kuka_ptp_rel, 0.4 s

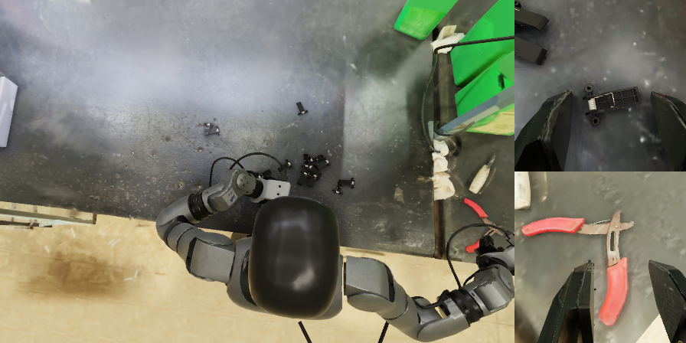R joints 19 -46 -61 14 40 53 16, 116 -536 45, 55 -52 -65, -69 -72 -1, 39. L joints -26 48 -35 -43 -8 52 -55, 164 8 11, -6 -71 -70, -100 8 1, 58. Camera 34 57 813, 24 4 -97, 13 -99 0

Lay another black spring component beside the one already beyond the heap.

R: GRIP(40.2)
L: PTP_REL {A1 -0.34, A2 0.07, A3 -0.20, A4 0.63, A5 -0.04, A6 -0.64, A7 -0.42}
L: GRIP(16.1)
